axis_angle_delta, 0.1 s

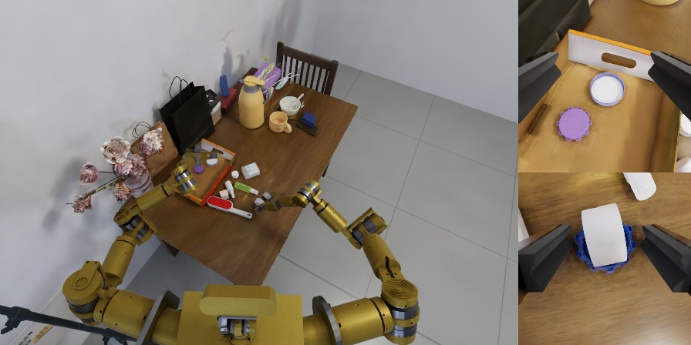R 557 -31 23, 38 43 -82, 75 -66 0, 64. L 777 248 158, 76 -9 -64, -12 -99 0, 78. Camera -124 -40 1334, 55 1 -83, 3 -100 1

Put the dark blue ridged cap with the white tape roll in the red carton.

right position: 0.0 0.0 1.2; rotation: 0.68 0.45 0.58 0.1; gripper: 6.4
left position: 0.0 0.0 0.0; gripper: 8.0
